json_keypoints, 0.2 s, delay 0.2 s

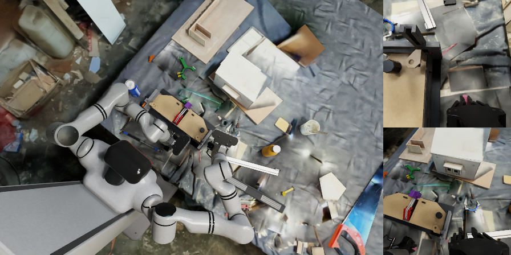R 346 -215 191, 34 18 -93, 31 -95 -7, 26. L 227 -46 39, 1 -15 -99, -100 -3 0, 10. Camera 179 -200 1321, 14 11 -98, 63 -78 0
{"right": {"points": [305.4, -236.1, 302.5, 338.6, -192.9, 193.0, 352.8, -236.9, 189.8]}, "left": {"points": [225.7, -27.7, 157.7, 211.5, -46.6, 39.1, 241.7, -45.6, 39.2]}}

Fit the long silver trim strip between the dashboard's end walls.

{"right": {"points": [305.1, -235.9, 302.2, 338.4, -192.5, 192.9, 352.7, -237.0, 189.6]}, "left": {"points": [221.5, -36.0, 159.8, 218.6, -56.4, 41.2, 237.6, -50.1, 41.3]}}
